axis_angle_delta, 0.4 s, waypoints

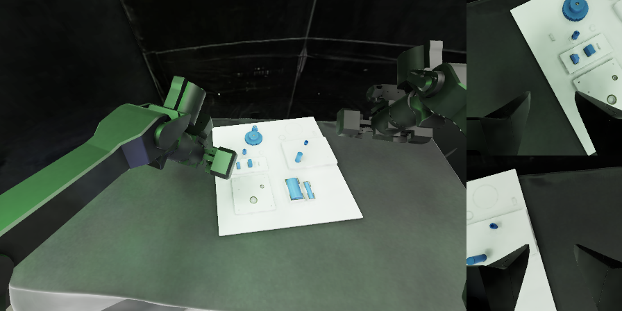R 529 -315 138, 42 -5 -91, -13 -99 0, 51. L 447 98 132, 41 -14 -90, -32 -95 0, 49. Camera 175 -7 540, 57 6 -82, 5 -100 -4

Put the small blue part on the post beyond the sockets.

right position: 0.0 0.0 0.0; rotation: -0.22 -0.94 -0.27 0.1; gripper: 5.0
left position: -0.7 0.8 0.0; rotation: 0.47 0.80 0.38 1.0; gripper: 5.0
